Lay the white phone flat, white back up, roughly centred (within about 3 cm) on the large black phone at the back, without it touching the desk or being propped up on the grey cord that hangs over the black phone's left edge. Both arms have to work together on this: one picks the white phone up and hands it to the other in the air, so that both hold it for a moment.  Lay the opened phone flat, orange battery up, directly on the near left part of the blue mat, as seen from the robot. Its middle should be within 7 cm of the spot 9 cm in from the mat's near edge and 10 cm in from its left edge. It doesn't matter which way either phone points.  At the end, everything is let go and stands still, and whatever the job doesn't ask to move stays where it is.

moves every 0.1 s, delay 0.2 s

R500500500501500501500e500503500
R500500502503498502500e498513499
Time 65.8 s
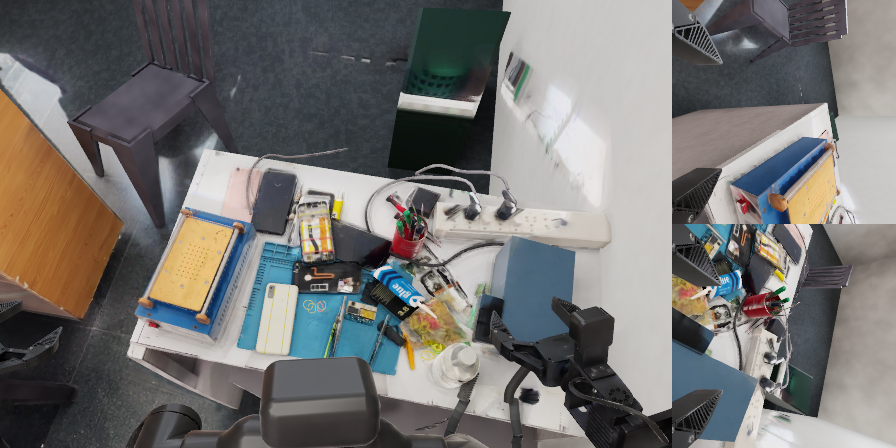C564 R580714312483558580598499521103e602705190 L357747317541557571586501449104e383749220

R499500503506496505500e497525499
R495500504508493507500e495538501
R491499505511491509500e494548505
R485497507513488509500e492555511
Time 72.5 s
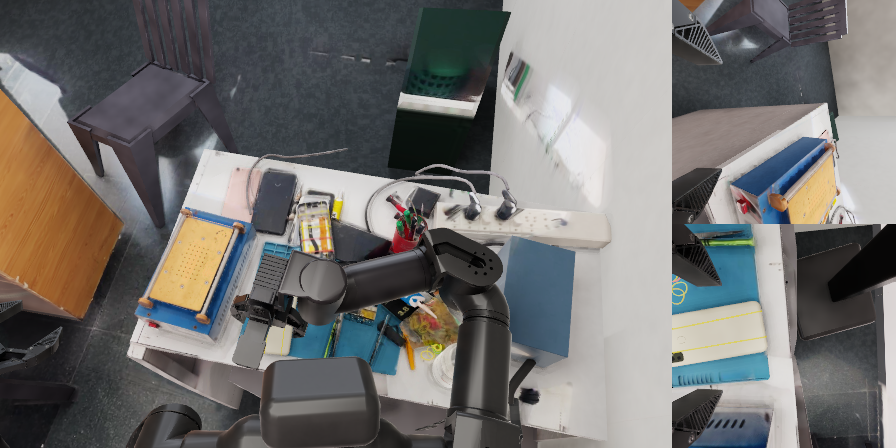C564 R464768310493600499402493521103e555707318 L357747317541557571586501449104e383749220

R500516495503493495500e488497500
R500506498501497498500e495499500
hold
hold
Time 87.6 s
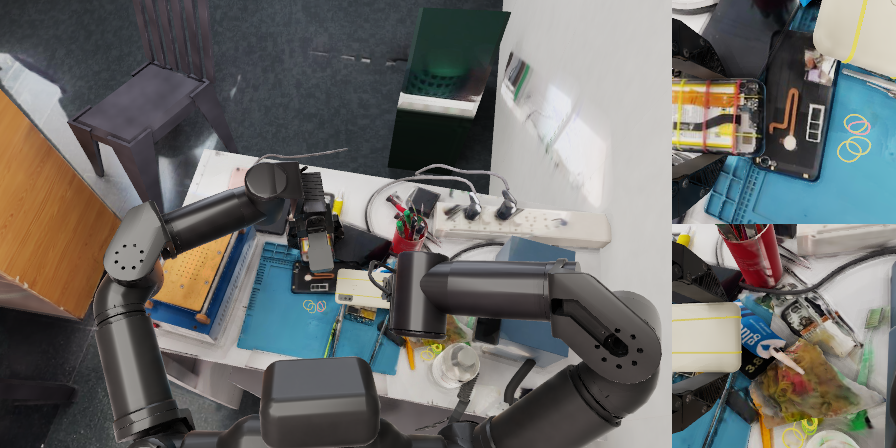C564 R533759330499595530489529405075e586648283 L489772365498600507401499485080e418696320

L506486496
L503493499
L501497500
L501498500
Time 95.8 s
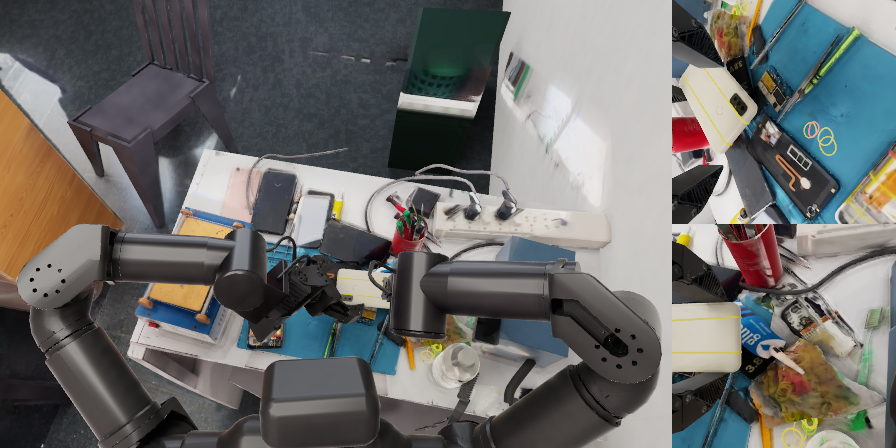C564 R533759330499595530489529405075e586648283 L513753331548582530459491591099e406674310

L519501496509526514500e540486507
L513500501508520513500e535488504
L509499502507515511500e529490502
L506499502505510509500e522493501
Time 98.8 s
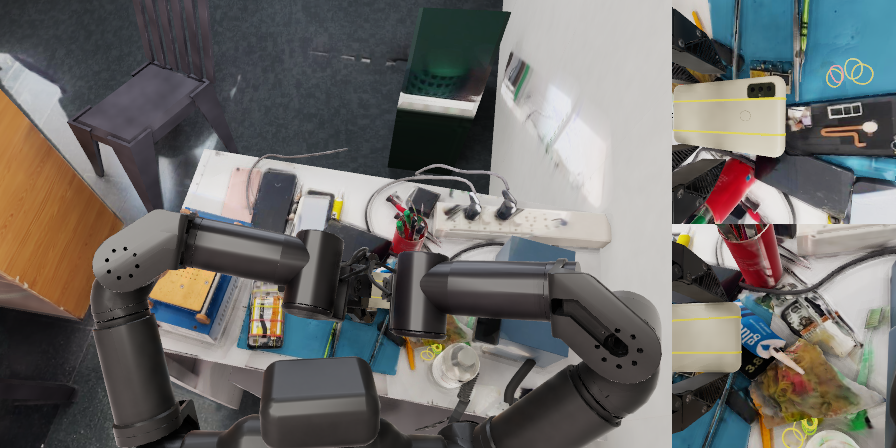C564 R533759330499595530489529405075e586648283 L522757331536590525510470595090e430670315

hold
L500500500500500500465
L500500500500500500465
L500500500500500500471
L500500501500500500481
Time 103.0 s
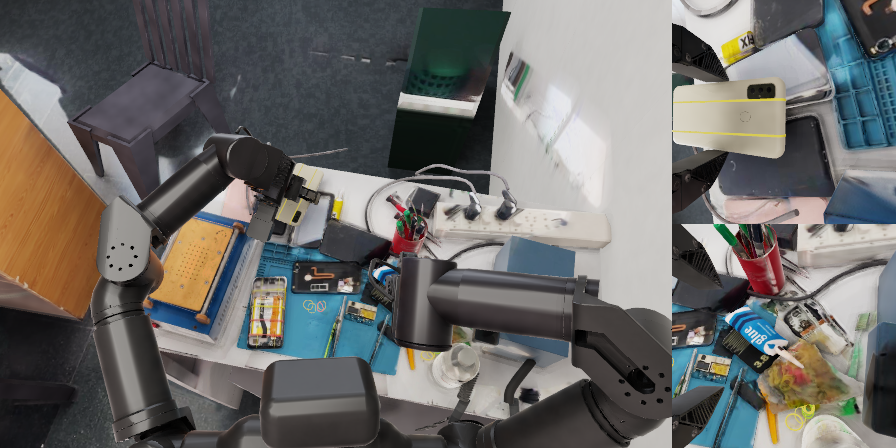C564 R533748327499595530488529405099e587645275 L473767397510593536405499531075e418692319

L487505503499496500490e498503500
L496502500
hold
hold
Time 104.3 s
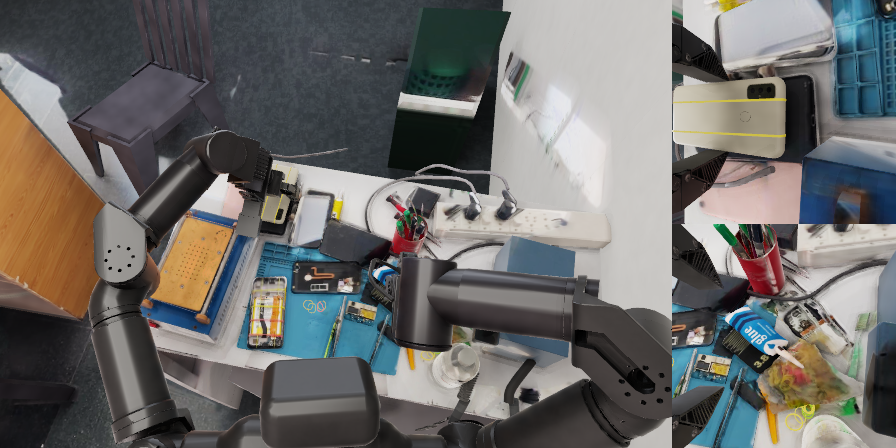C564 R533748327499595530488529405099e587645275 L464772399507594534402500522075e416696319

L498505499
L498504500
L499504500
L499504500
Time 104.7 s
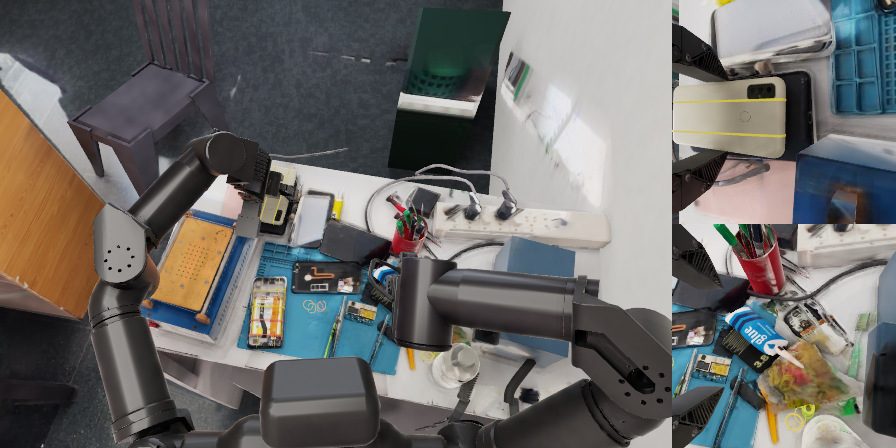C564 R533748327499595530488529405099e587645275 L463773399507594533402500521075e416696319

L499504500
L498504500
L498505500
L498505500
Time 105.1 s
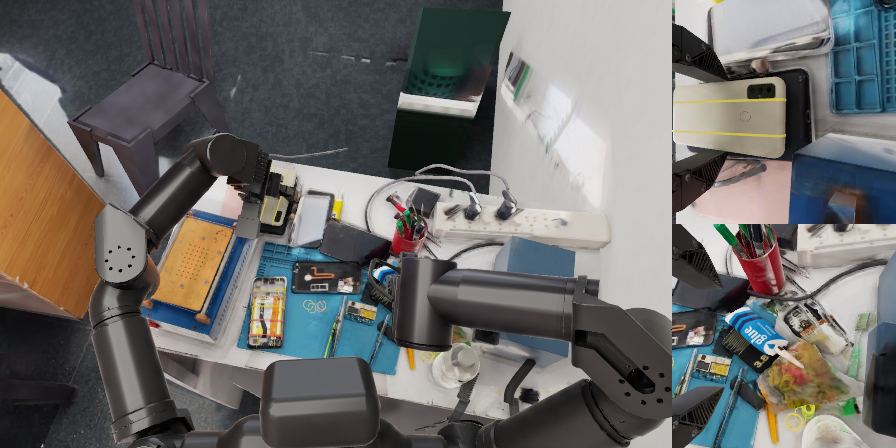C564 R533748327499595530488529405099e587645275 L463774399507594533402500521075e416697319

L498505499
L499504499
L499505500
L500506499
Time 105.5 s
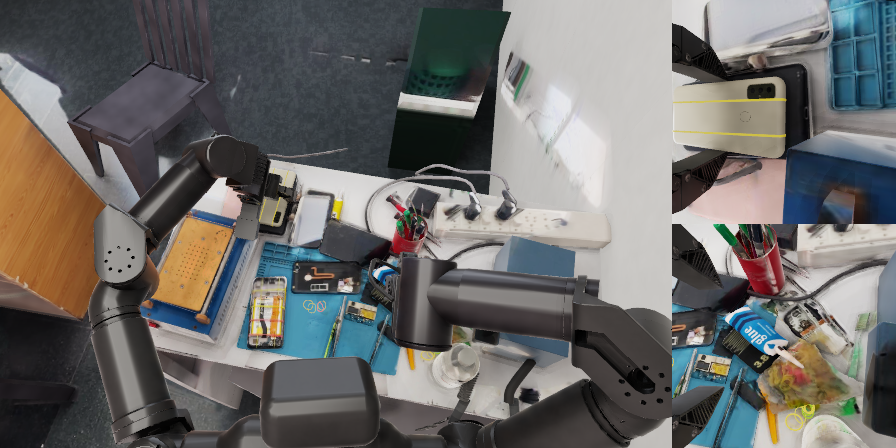C564 R533748327499595530488529405099e587645275 L462775399507594533402500521075e415697319

L500506499
L500500500
hold
hold
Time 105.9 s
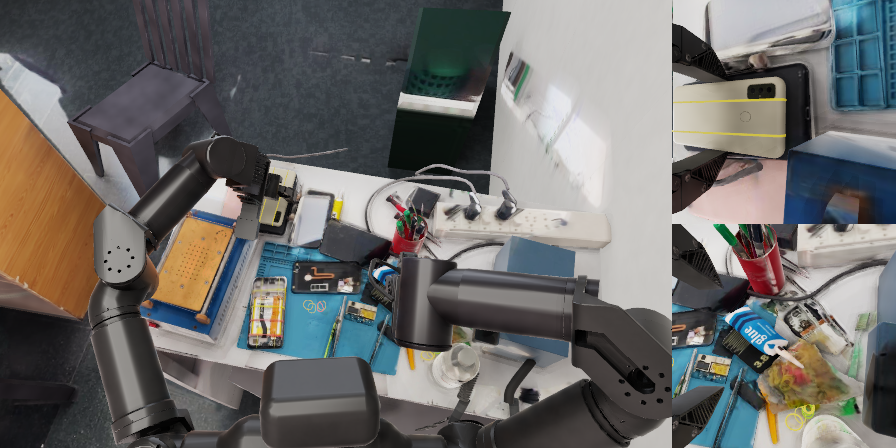C564 R533748327499595530488529405099e587645275 L462776400507594534402500521075e415697319

hold
hold
L501501500500500500514
L501501500501500500510
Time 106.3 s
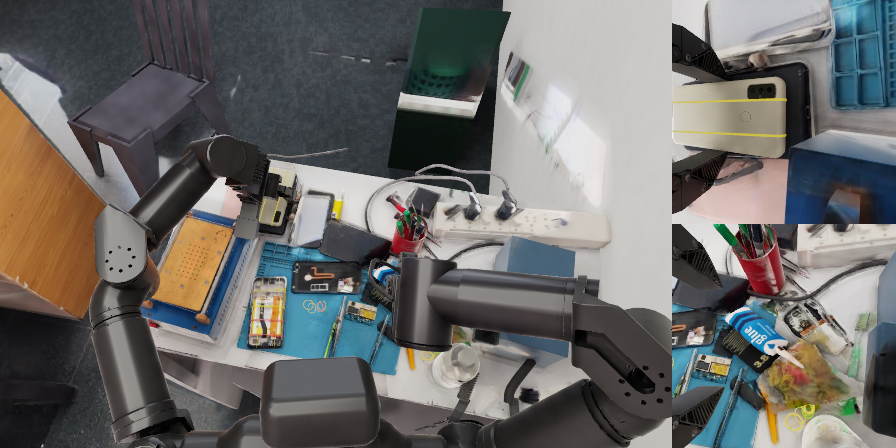C564 R533748327499595530488529405099e587645275 L462776400507594533402500521075e416697319

L501501500501500500508
hold
hold
hold
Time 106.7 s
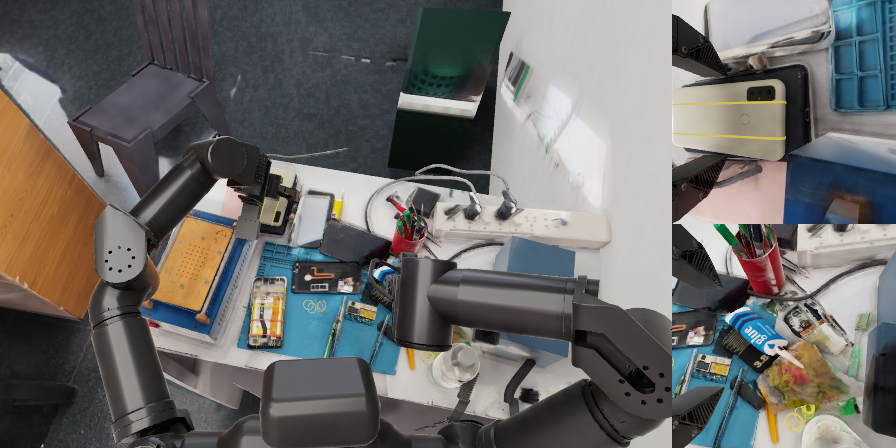C564 R533748327499595530488529405099e587645275 L463776400507594534402500521084e415698319

hold
L500480500
L500460500
L501446503
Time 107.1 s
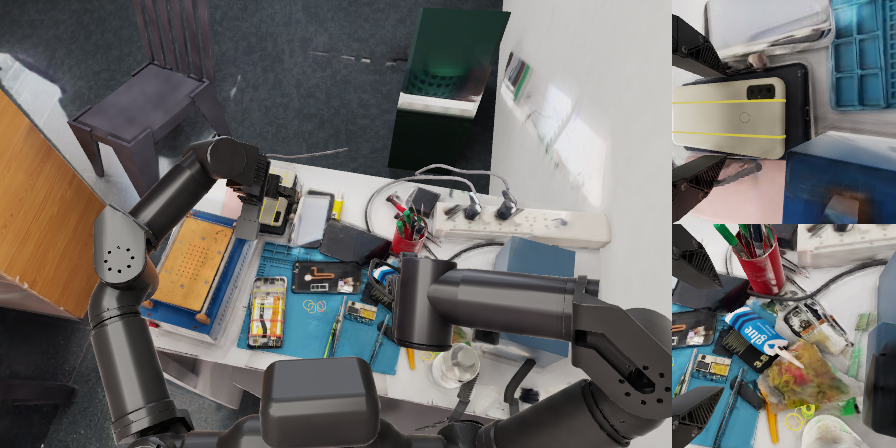C564 R533748327499595530488529405099e587645275 L462775399507594533402500521084e415696319

L502445504
L502466503
L502485503
L501499501
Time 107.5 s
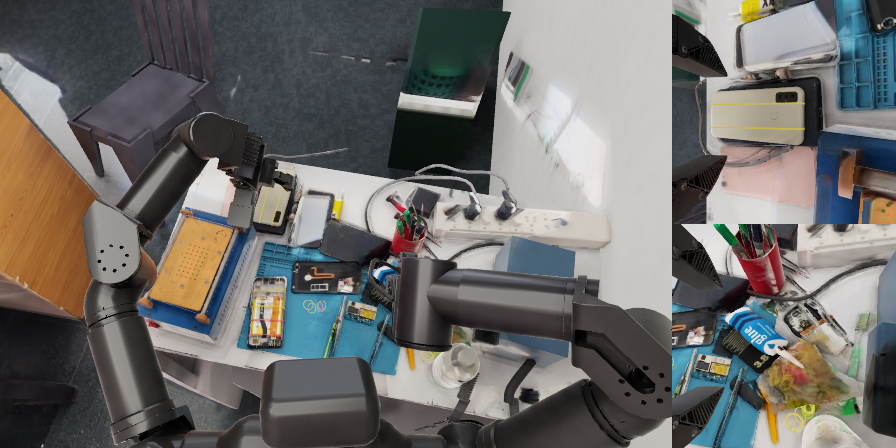C564 R533748327499595530488529405099e587645275 L462756400507594534402500521084e417690319

hold
hold
hold
hold
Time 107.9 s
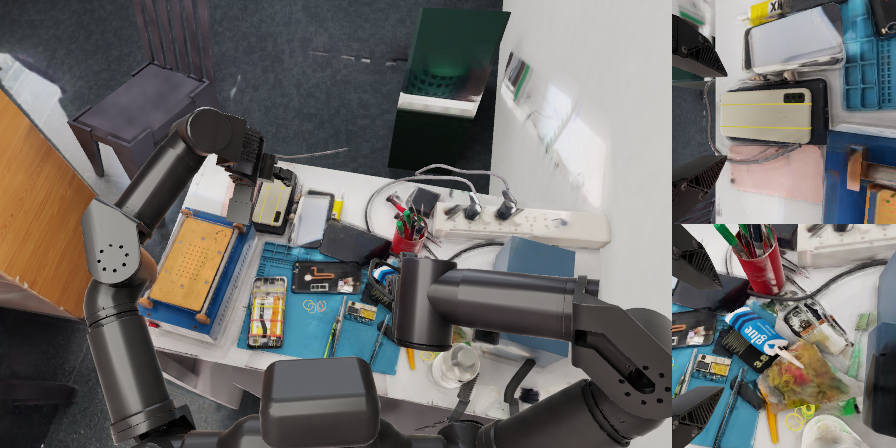C564 R533748327499595530488529405099e587645275 L462756400507594534402500521084e417688319

hold
hold
hold
hold
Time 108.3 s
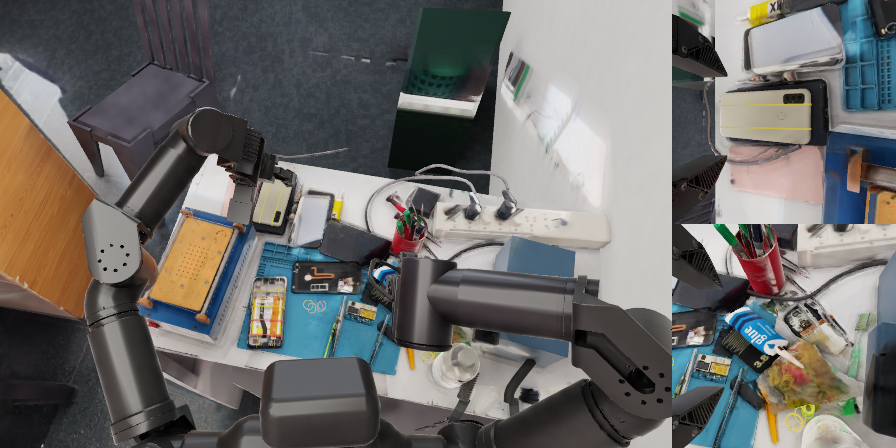C564 R533748327499595530488529405099e587645275 L462756400507594534402500521084e418688319

hold
hold
hold
hold
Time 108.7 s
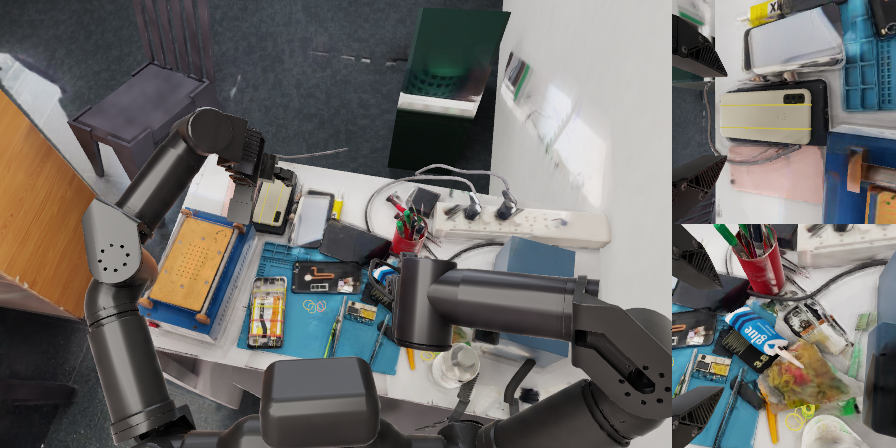C564 R533748327499595530488529405099e587645275 L463756400507594534402500521084e418688319

hold
hold
hold
hold
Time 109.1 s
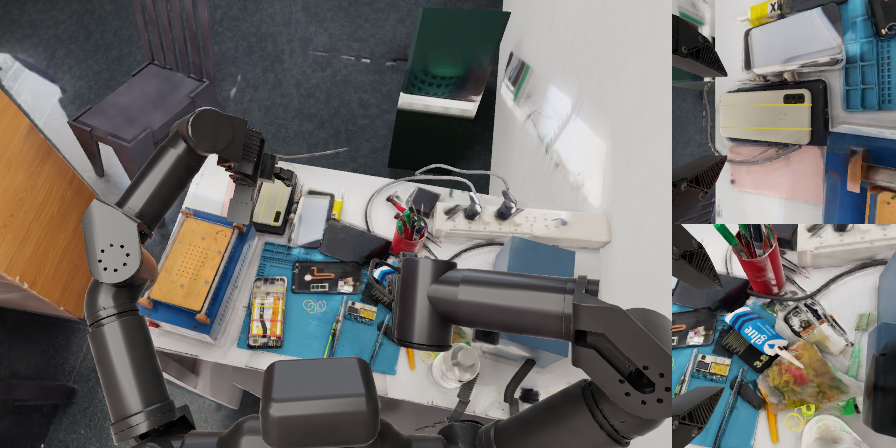C564 R533748327499595530488529405099e587645275 L463756400507594534402500521084e418688319

done
